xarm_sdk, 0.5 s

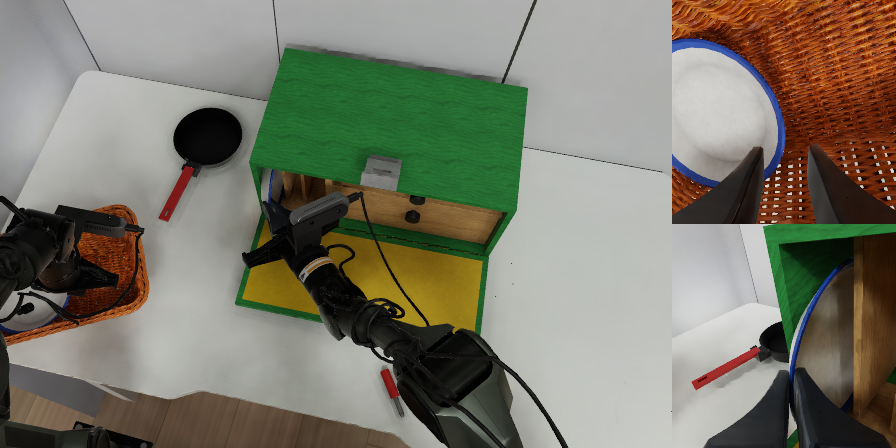R 415 141 129, 71 69 -14, 67 -72 -17, 3. L 236 431 92, -2 26 -97, 9 -96 -26, 26. Camera 12 -48 990, 42 8 -91, 20 -98 0
right.set_servo_cartesian([415.3, 140.8, 129.4, -129.2, -77.3, -7.2])
right.set_gripper_position(27)
left.set_servo_cartesian([235.5, 431.1, 91.7, -165.0, 0.0, 5.5])
left.set_gripper_position(220)

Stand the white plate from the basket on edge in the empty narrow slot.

right.set_servo_cartesian([418.0, 139.5, 128.5, -132.3, -77.2, -4.3])
right.set_gripper_position(0)
left.set_servo_cartesian([235.5, 431.0, 91.7, -165.0, -0.1, 5.5])
left.set_gripper_position(232)
